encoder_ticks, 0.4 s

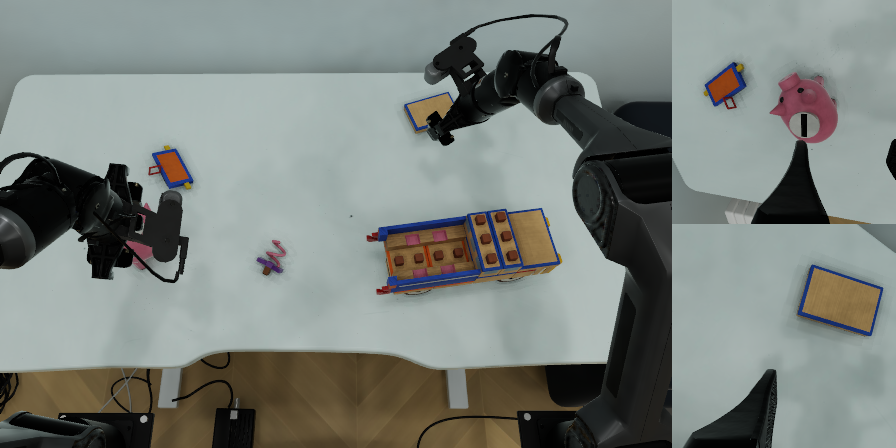R joints 7 132 -96 12 36 -39, 524 -207 117, 35 15 -92, 58 -81 10, 99. L joints -10 84 -43 14 39 72, 280 286 188, 25 6 -97, -97 8 -24, 59. Camera -3 6 854, 40 -1 -92, 0 -100 1
2128,3546,954,2187,2458,1606,99,1930,3009,1558,2211,2493,2862,59

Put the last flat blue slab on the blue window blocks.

2127,3649,875,2224,2364,1709,100,1930,3009,1558,2211,2493,2862,59
